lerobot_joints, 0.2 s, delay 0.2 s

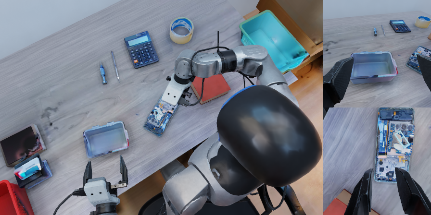R joints -70 -37 62 -8 10 36 75, 235 -4 76, -21 33 -92, 86 51 -1, 29. L joints 16 19 74 -39 -20 48 -85, 166 274 162, 89 -40 -24, -39 -92 6, 82. Camera 47 167 791, 26 -16 -95, -54 -84 0
{"right_j1.pos": -70.3, "right_j2.pos": -36.6, "right_j3.pos": 62.1, "right_j4.pos": -7.8, "right_j5.pos": 9.8, "right_j6.pos": 35.7, "right_j7.pos": 74.9, "right_grip.pos": 35, "left_j1.pos": 16.2, "left_j2.pos": 18.5, "left_j3.pos": 74.3, "left_j4.pos": -39.3, "left_j5.pos": -20.1, "left_j6.pos": 47.5, "left_j7.pos": -84.9, "left_grip.pos": 100}

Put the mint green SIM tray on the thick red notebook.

{"right_j1.pos": -86.1, "right_j2.pos": -15.4, "right_j3.pos": 74.5, "right_j4.pos": 22.1, "right_j5.pos": 4.8, "right_j6.pos": 5.2, "right_j7.pos": 81.2, "right_grip.pos": 34, "left_j1.pos": 16.2, "left_j2.pos": 18.5, "left_j3.pos": 74.3, "left_j4.pos": -39.3, "left_j5.pos": -20.1, "left_j6.pos": 47.5, "left_j7.pos": -84.9, "left_grip.pos": 100}
